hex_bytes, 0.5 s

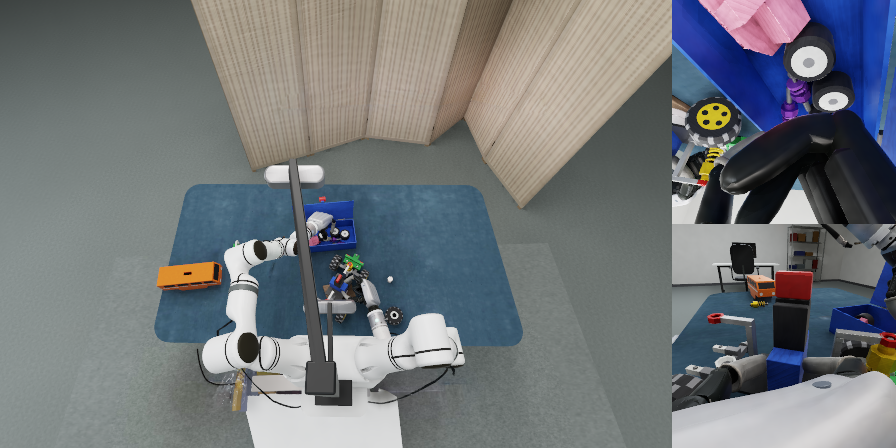R 20 1205 376, -95 15 27, 27 -1 96, 31, tips -1 93 126, -16 121 152, -14 79 81, -30 80 71, -46 83 61. L -35 1206 606, 49 83 -26, 29 12 95, 27, tips 0 91 124, 21 117 147, 18 80 81, 34 81 71, 54 79 71. Camera 1288, -1 88 48, 100 1 0

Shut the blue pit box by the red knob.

8078007FF800800800FFF8008008008008008008008008008008008008008008007B082D6B873EB64B037928137C28517F987081D800800800800800800800800800
